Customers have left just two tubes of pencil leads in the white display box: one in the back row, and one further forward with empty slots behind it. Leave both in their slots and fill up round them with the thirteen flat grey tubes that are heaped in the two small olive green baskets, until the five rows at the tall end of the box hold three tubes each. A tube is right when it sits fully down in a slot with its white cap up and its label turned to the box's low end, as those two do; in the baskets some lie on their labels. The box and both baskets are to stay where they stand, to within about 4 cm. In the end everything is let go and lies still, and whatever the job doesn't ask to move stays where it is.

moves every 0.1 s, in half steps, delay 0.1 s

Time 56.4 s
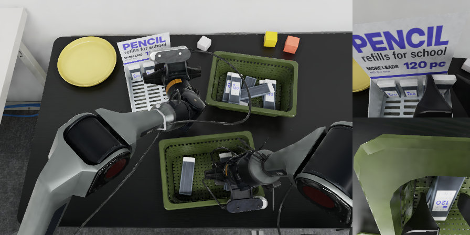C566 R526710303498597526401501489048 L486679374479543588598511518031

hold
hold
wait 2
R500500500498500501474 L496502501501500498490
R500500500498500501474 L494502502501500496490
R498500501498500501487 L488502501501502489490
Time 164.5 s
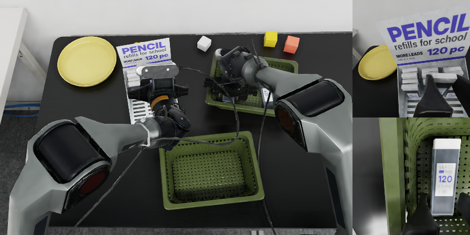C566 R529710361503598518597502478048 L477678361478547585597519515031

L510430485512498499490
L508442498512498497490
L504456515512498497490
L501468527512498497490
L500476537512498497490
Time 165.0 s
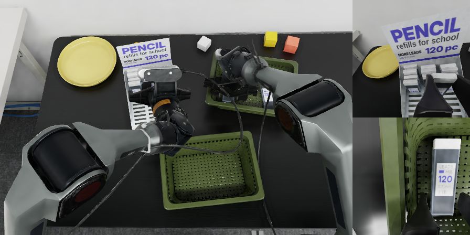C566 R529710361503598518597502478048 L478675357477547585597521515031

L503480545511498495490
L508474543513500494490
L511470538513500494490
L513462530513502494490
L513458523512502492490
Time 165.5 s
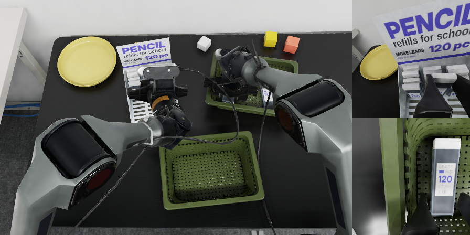C566 R529710361503598518597502478048 L476680362475547585596523516031

L514454519512500492490
L514454519512500492490
L511454518510500493490
L511454518510500493490
L510458514511500495490
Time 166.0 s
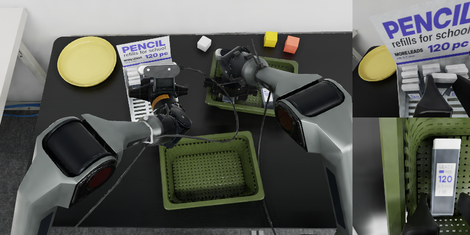C566 R529710361503598518597502478048 L477680363476547585596522515031

L509462510509500495490
L506468507508500498490
L501480504
L498494499
L497502497
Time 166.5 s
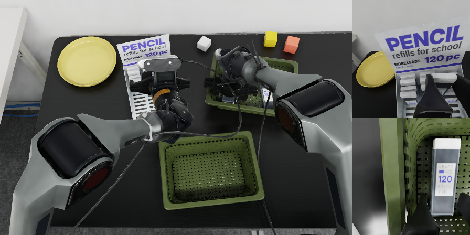C566 R529710361503598518597502478048 L478675365477543587597518516032

L499504496
L499504496
L498504499
L498504499
L498504499
L499504498
L499504498
hold
L498506499
L498508499
L496514499
L496520499500498500490
L498522501
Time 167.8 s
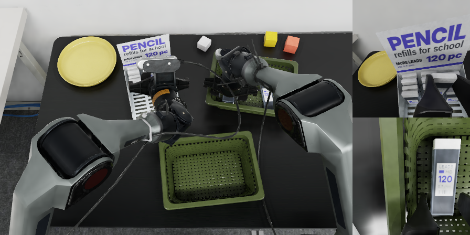C566 R529710361503598518597502478048 L478676365477543587597519517032

L498522501
L498518501
L500514500
L501512502501500498490
L501512502
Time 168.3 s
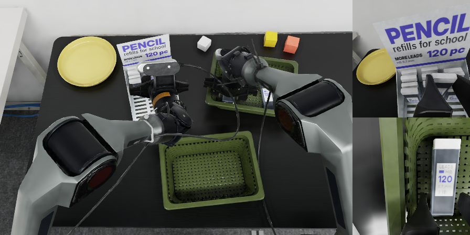C566 R529710361503598518597502478048 L477678364476543587597519517032

L503512503501500498490
L503512503503500495490
L503510503
L503510503
L502510501
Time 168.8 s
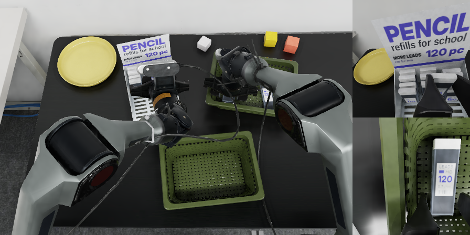C566 R529710361503598518597502478048 L478679365477542588597516517032

L502510501
L501512502
L501514502
L501512502
L501506502
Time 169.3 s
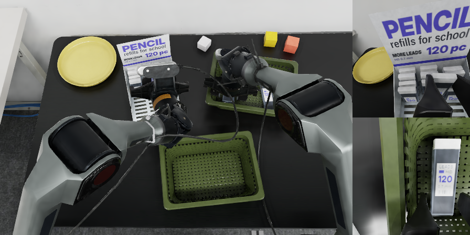C566 R529710361503598518597502478048 L478681365477542588597517518032

L501502502
hold
hold
hold
R500500500500500500474 L498500501501500496490
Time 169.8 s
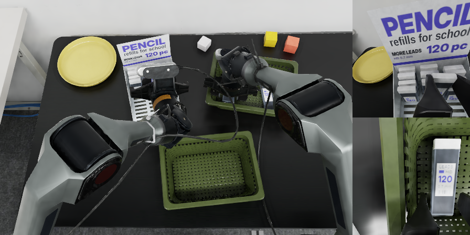C566 R529710361503598518597502478048 L478681365477542588597516518032

R500500500500500500474 L496500501500500494490
R500500500500500500487 L492502500501500487490
R500500500500500500491 L487502499501500483490
R500496500500500500491 L487502498502500479490
R500492500500500500491 L485500498504500478490
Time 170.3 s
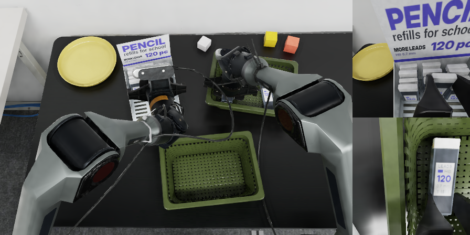C566 R529710361503598518597502478031 L476683365479544588598510518032

R500466500 L489504499504500484490
R500440500 L494508500503500489490
R504404493504488493490 L498506501502500493514
R506380484506476486490 L500506500501500498508
R506382469517450472490 L501506498
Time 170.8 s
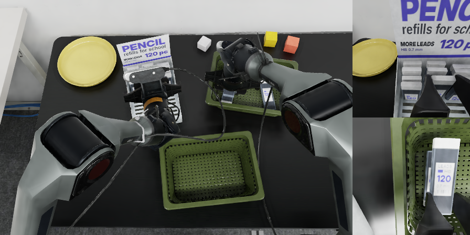C566 R530699362503598521598501479031 L474684365483543589598500519038

R508398456521430458490 L499502496
R507420446527412449490 L502490487
R505430451531402447490 L504480478
R502432456533398449490 L510454455500498492500
R498432457534396451490 L523430435501496481500
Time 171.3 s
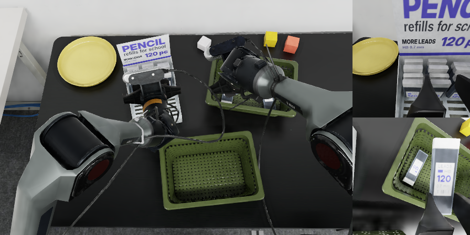C566 R532680353514591538594476522031 L474684364483544588598501518039

R496430456534396453490 L542416415501492454500
R495430454534394453490 L553416403498488430500
R491430448534396453490 L565424400493484404500
R490430445536396452490 L572434402489482391500
R490438445535406455490 L576438403483480384537
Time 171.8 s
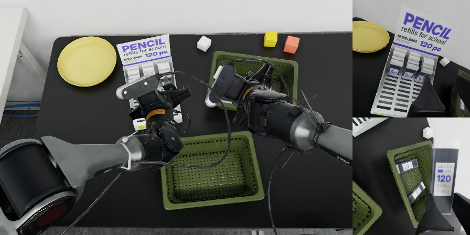C566 R534664341501574567538438568031 L483666347496547588588461525039

R488446445534414459490 L576440403477480384537
R489466462525440470490 L576440403471482385522
R490480474515462481490 L574442404466482389500
R492492488507482490490 L576452418462482397500
R494496495503492495490 L578462432459484401500
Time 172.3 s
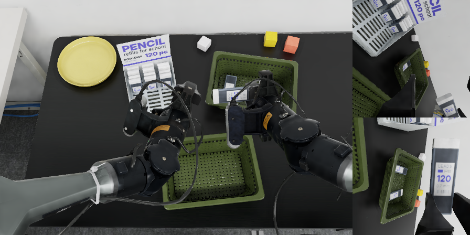C566 R532656333482563575492423563031 L497654330522552583536417542075

R496500499 L573490473466488426500
R496500499 L571508509474492447500
R493500498 L553516526486498473500
R493500498 L535522529495500489500
L520512517
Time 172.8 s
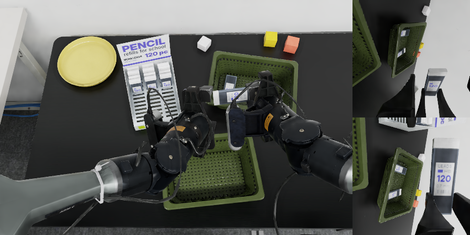C566 R532655332481563576489422562031 L511654326539553575490422561075

L513504509
L511498501
L510496499
L508496500
L508496500
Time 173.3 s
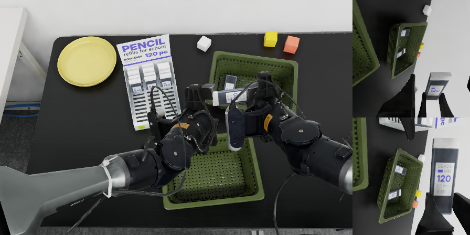C566 R532655332481563576488422562031 L512655328539553575489422561075

L506498498
L504500499
hold
hold
hold
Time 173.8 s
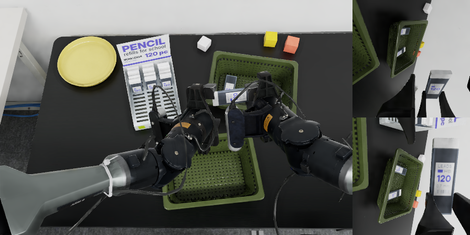C566 R532655332481563575488422562031 L513655328540553574489422562075

hold
L503500503500502500471
L504502505499502498471
L508504512499502498485
L509506518499502496500
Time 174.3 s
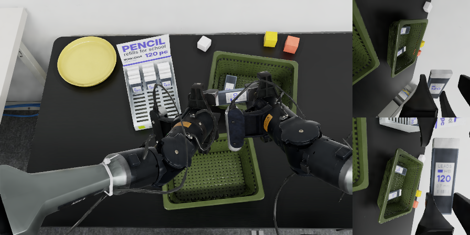C566 R532655332481563575488422562031 L514655328541553574490422562048

L510508520499504496500
L510508520
L508506512
L505502509
L501500504
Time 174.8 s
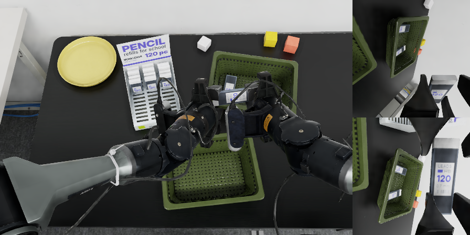C566 R532655332481563575488422562031 L516657332544553573491422562047

hold
L499500502499500496476
L499500502499500496476
L498500501499498498488
L498500501499498498492
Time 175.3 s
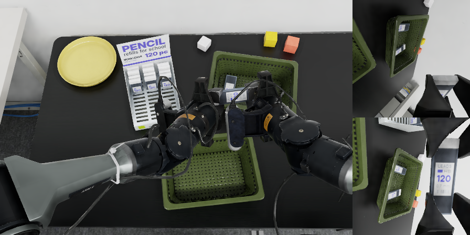C566 R532655332481562576488422561031 L516657332545552572491422562032

L498500499499498498492
L498502501499498498492
L498502499
hold
R502502499500500500516
R502500499500500500516
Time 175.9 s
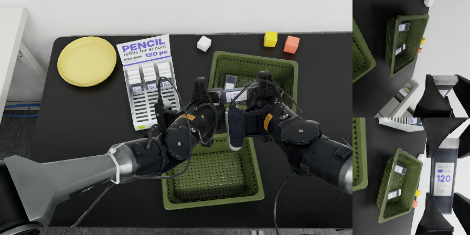C566 R532655332481562576488422561031 L516657332545552572490422562032

R502500499500500500510
hold
hold
hold
R502494493
R503486489
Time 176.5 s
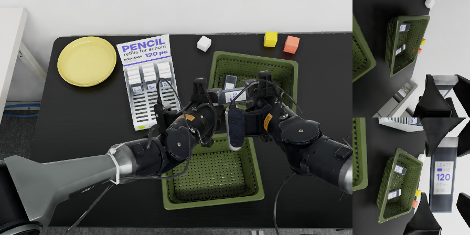C566 R532655332481562576488422561046 L516657332545552573489423563032

R510462470504502501500
R514442454506504500500
R523436437504506499500 L491500505505502511490
R534440422 L483500507512504519490
R531458429495502497500 L458504514525508545490
